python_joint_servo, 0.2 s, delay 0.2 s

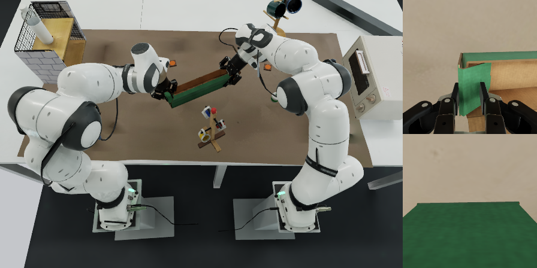R joints 24 35 -9 -95 52 112 54, 574 -72 17, -27 61 -75, -91 -41 0, 81. L joints -1 -2 -28 -140 -18 143 -38, 444 185 50, 0 -19 -98, 45 -88 17, 29. Camera -203 21 1079, 40 0 -92, 1 -100 0
right.servo_j([0.414, 0.616, -0.157, -1.663, 0.910, 1.962, 0.938])
right.gripper.move(0.081)
left.servo_j([-0.017, -0.041, -0.480, -2.448, -0.315, 2.495, -0.656])
left.gripper.move(0.029)

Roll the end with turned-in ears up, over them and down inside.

right.servo_j([0.415, 0.605, -0.158, -1.676, 0.910, 1.964, 0.947])
right.gripper.move(0.082)
left.servo_j([-0.025, 0.101, -0.490, -2.327, -0.031, 2.376, -0.879])
left.gripper.move(0.024)
